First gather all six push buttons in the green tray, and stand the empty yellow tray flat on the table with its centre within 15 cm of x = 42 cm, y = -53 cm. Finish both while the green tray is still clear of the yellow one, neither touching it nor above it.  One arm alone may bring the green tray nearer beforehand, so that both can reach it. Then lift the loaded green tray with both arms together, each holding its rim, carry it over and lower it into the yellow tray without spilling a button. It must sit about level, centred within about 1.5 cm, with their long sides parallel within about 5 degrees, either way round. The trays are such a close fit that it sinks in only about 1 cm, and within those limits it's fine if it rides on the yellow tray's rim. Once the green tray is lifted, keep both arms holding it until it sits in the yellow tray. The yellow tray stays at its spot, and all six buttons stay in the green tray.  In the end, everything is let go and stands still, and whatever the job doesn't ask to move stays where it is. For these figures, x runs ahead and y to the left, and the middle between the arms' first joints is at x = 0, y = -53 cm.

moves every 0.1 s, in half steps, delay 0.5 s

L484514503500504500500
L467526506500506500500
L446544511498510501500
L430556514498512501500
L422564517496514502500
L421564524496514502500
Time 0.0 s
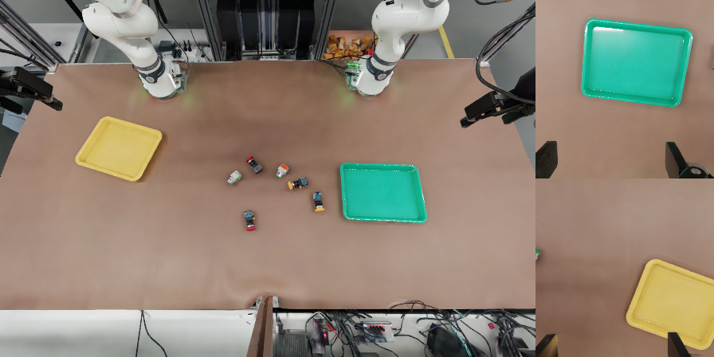C570 R372606330502600509400503494085e364566438 L619615322505600506400505494084e625566434

L423560528497512503500
L424558531497512503500
L442540528495508504500
L442540528495508504500
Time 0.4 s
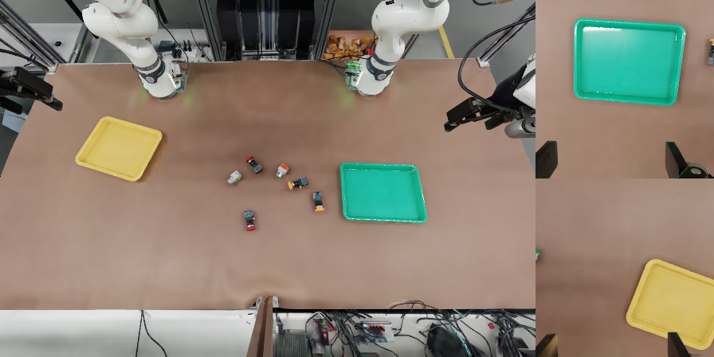C570 R372606330502600509400503494085e364566438 L611621322505600507400505500084e624566434

L438542527495508504500
L428550530496510506500
L440540527496508506500
L438544527496508506495
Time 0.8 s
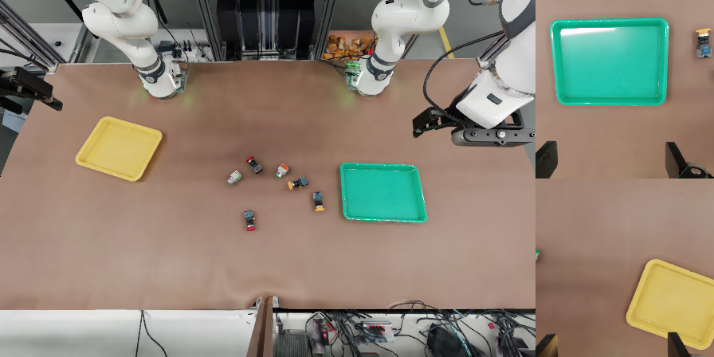C570 R372606330502600509400503494085e364566438 L600631324506600507400505508084e622566435

L437544526496508506495
L428550525496510506500
L441540524497508503500
L438544523497508503500
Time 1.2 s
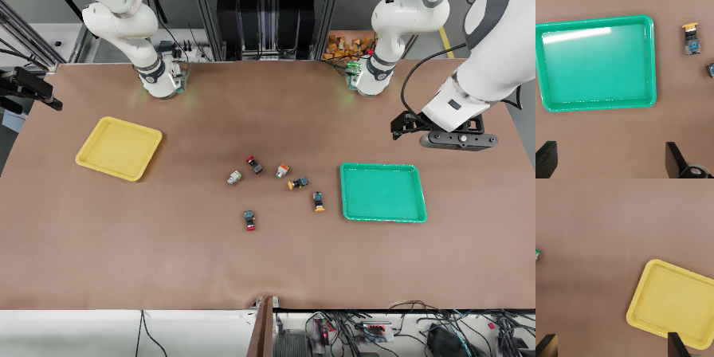C570 R372606330502600509400503494085e364566438 L591638326506600506401505514084e621566436

L434548518498508505500
L427556517498510505500
L438548514498508505500
L436550513498508505500
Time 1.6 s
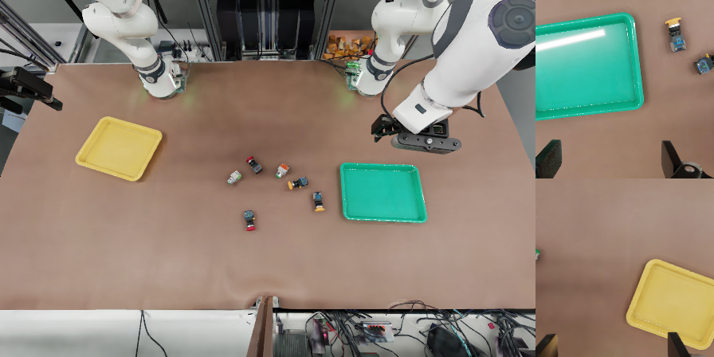C570 R372606330502600509400503494085e364566438 L582645328505600505402504520079e620566437

L433552512498508505500
L425556513498510505500
L439546511497508503500
L437550510499508503500
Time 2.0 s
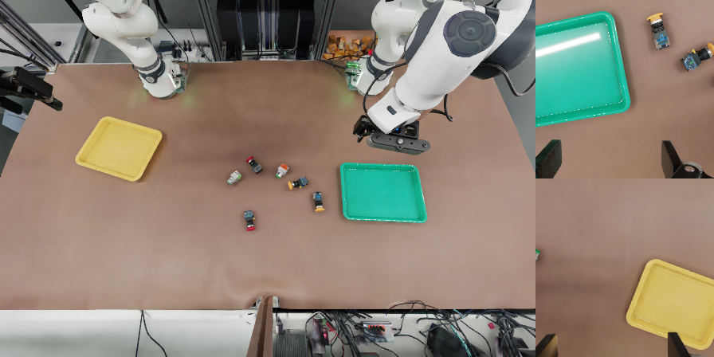C570 R372606330502600509400503494085e364566438 L573652331505600504403504526079e618566436

L436552509497510503500
L430556509496512502500
L442546508496510502500
L442550508497510499500
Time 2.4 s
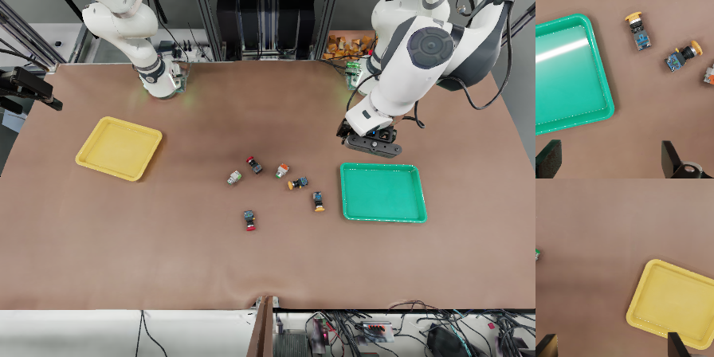C570 R372606330502600509400503494085e364566438 L563659333504600503405502531079e616567434

L442552506496510500500
L434556505495512498500
L446546502495510498500
L444548503495510498495
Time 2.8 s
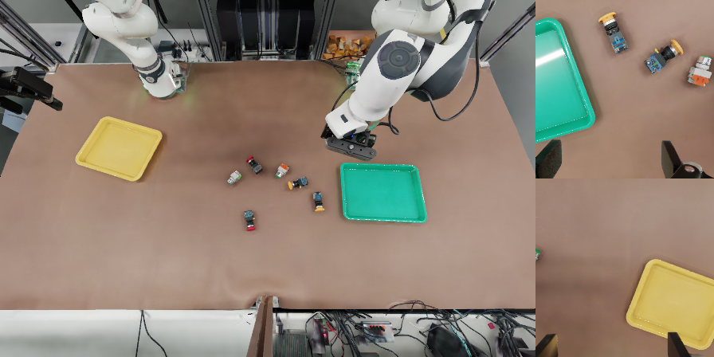C570 R372606330502600509400503494085e364566438 L553667335502600504407500536079e614568430

L439550501495510498495
L432552499493512499495
L442542497496510500500
L435544496496510500500
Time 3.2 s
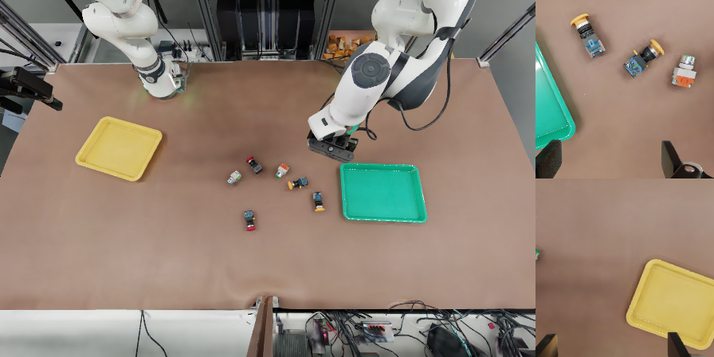C570 R372606330502600509400503494085e364566438 L544674337501600504409499542079e612570426

L434546494496512500500
L425552494494512501500
L436544493494510501500
L436550493496510500500
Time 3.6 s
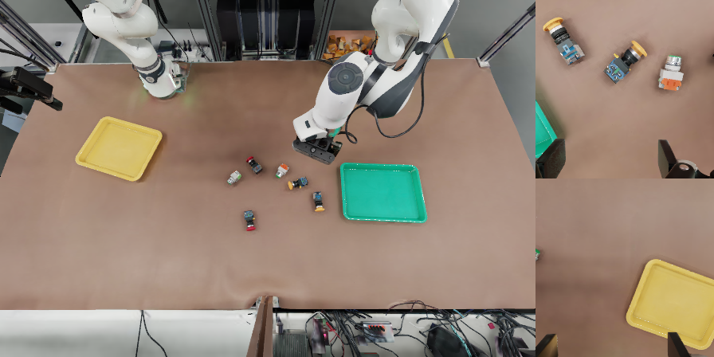C570 R372606330502600509400503494085e364566438 L535682340501600503412500547074e608573422

L438556493496512500500
L434564494496512500500
L444554492496510500500
L450562491496508502500
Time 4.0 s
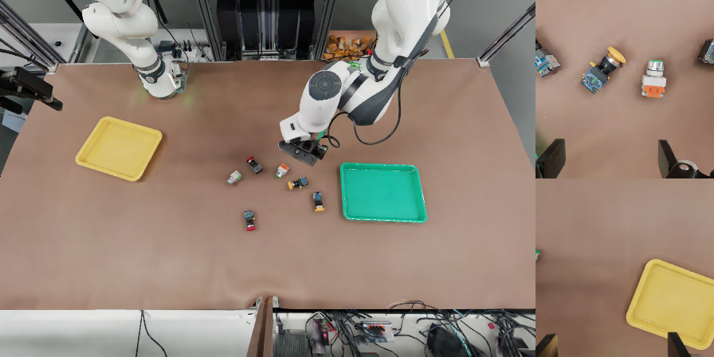C570 R372606330502600509400503494085e364566438 L527689342501600503415499552074e605576418

L458566490494504501500
L466566487494502501500
L468562488
L476544486
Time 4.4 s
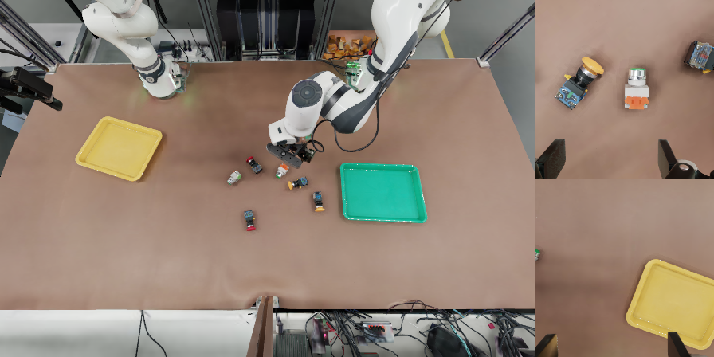C570 R372606330502600509400503494085e364566438 L519698343501600502418499557074e600581413

L482536484
L487528481493502499500
L492524482493500499500
L493522484493500499500
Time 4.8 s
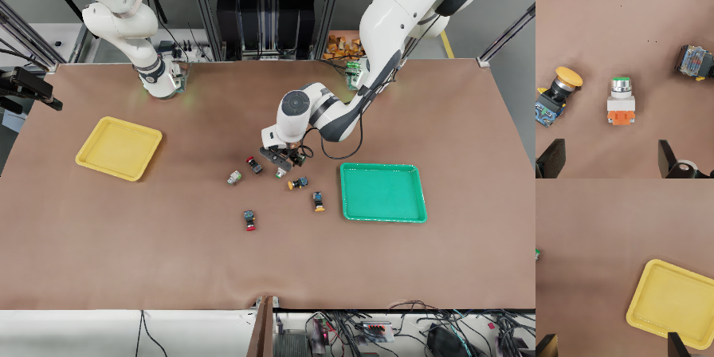C570 R372606330502600509400503494085e364566438 L513708344500600502420498559074e597586408

L493520484
L493520484
L493520484
L493520484
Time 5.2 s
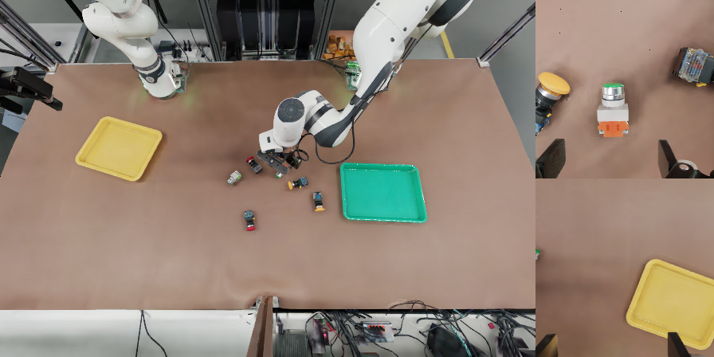C570 R372606330502600509400503494085e364566438 L511714344500600503420498560074e594589406

L493514484
L494508485
L494504485
L495500485
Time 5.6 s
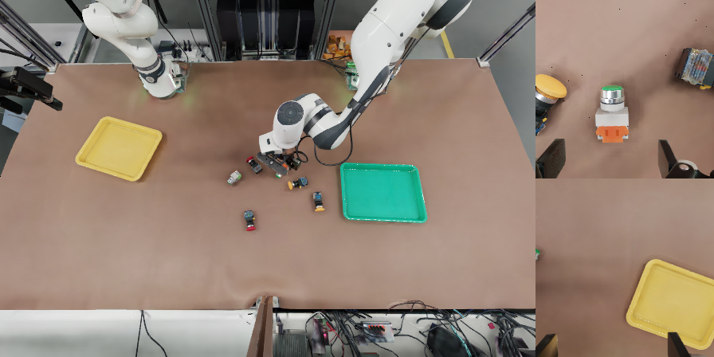C570 R372606330502600509400503494085e364566438 L511717344500600503420498560074e594591405

L495500485
L495500485
L495500485
L495500485
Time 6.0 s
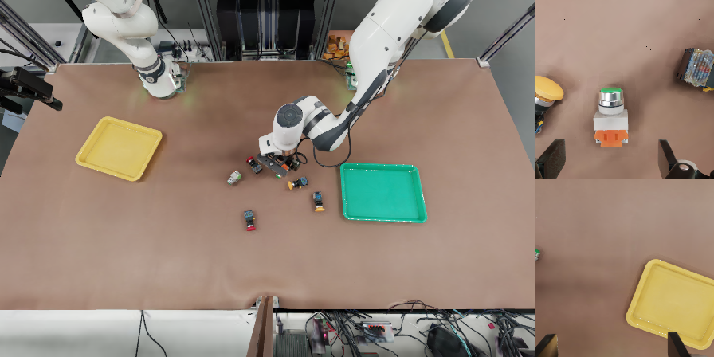C570 R372606330502600509400503494085e364566438 L511719344500600503420498560074e593592404

L494502487
L497502493
L498502496
hold
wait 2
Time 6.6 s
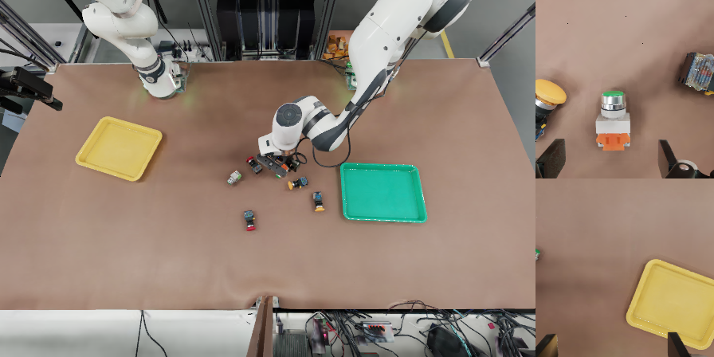C570 R372606330502600509400503494085e364566438 L510719343500600501420500560074e593592404

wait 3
L503516501502498499500
L503530503502494499500
L504546505
L502556504
L502544504
L500538504
L500530500
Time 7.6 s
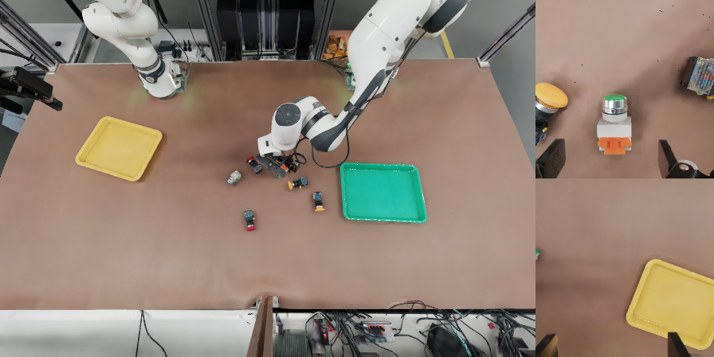C570 R372606330502600509400503494085e364566438 L510720343500600500419500559074e592593404

L500526500
L499520498
L497518499
L497516499
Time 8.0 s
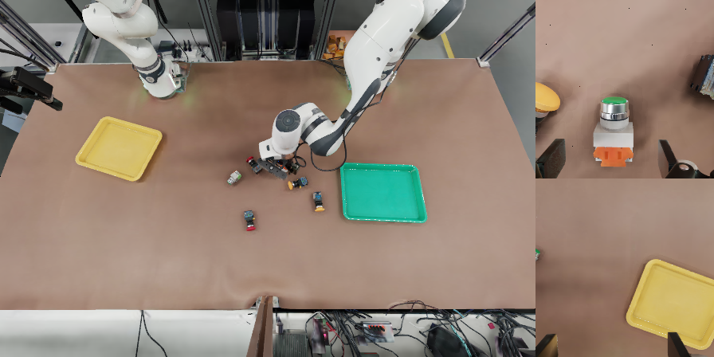C570 R372606330502600509400503494085e364566438 L511727343501600501418500558074e591596402

L497516499
L500518500
L500520500
L500514500
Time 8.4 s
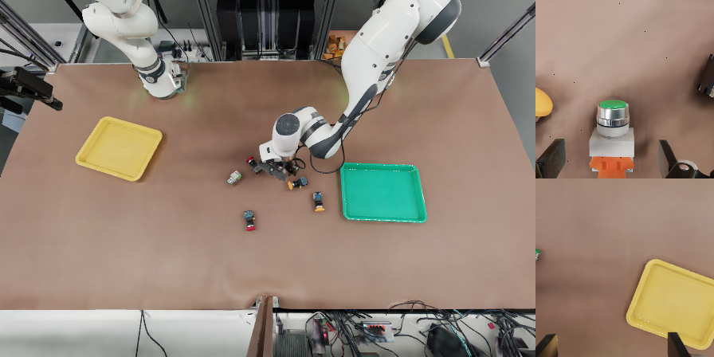C570 R372606330502600509400503494085e364566438 L511732343501600501418500558074e590598400

L500508500
hold
L499498498498500501460
L499496498498500501460
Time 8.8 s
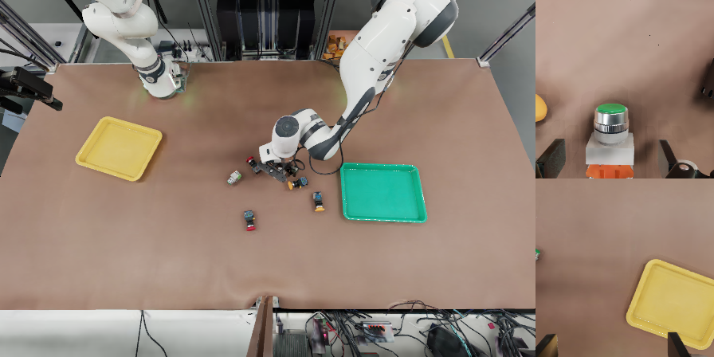C570 R372606330502600509400503494085e364566438 L511734343501600501418500558074e589599400

L500498500500500500460
L501498502500500500460
L503498501500500500460
L503498501500500500464
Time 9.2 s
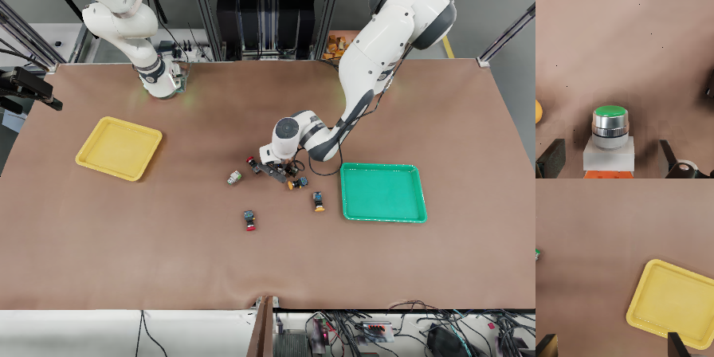C570 R372606330502600509400503494085e364566438 L511736343500600501418500558073e588600399

L503498501500500500464
L503498501500500500464
hold
hold
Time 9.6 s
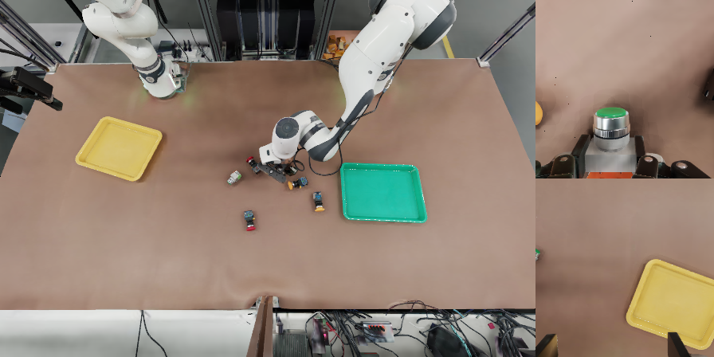C570 R372606330502600509400503494085e364566438 L511736343500600500418500558036e588600399

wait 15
L502498504
L502498504
L502498504
L500498504
hold
hold
hold
hold
L498476501
L498456501
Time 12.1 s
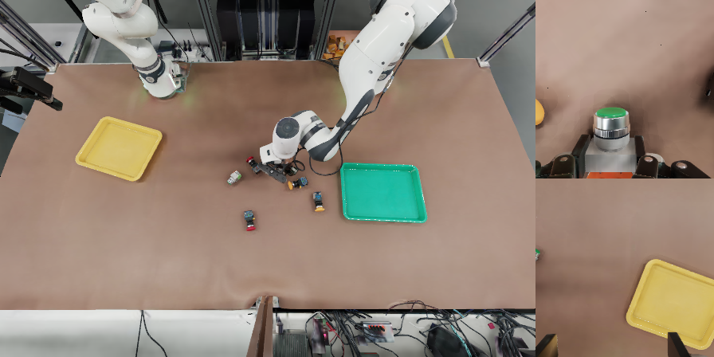C570 R372606330502600509400503494085e364566438 L511736343500600500418500558036e589600399

L504412500
L512378503
L538382503
L563402499506500499490
L583430496508500499490
L568462501509500500490
